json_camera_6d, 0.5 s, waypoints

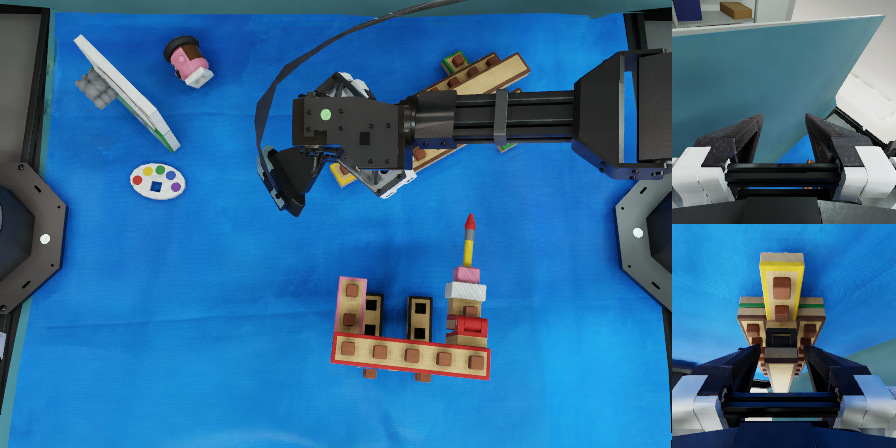R 67 -110 753, 43 -5 90, -51 -84 20, 47. L -17 -353 444, 72 -59 36, 69 61 -39, 47. Camera 770, 1 -23 -97
{"right": {"position": [0.067, -0.110, 0.753], "rotation": [-0.743, 0.544, 0.390, -0.511, -0.837, 0.196], "gripper": 0.047}, "left": {"position": [-0.017, -0.353, 0.444], "rotation": [-0.012, -0.528, -0.849, 0.689, 0.611, -0.389], "gripper": 0.047}}

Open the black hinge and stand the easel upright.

{"right": {"position": [0.068, -0.111, 0.746], "rotation": [-0.749, 0.537, 0.388, -0.502, -0.842, 0.196], "gripper": 0.000}, "left": {"position": [-0.017, -0.353, 0.444], "rotation": [-0.012, -0.528, -0.849, 0.689, 0.612, -0.389], "gripper": 0.048}}
